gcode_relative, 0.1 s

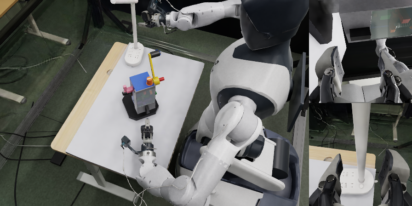R 594 -328 249, 97 15 -20, 15 -99 1, 60. L 359 180 113, 38 -92 9, -8 6 99, 59. Camera 110 743 1244, 19 -51 -84, -94 -35 0

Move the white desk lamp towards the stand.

T1 G91 G1 X6.9 Y0.6 Z-2.1 A0.1 B0.1 C-0.2 S37.2
T2 G91 G1 X0.0 Y0.0 Z0.0 A0.0 B0.0 C0.0 S59.7
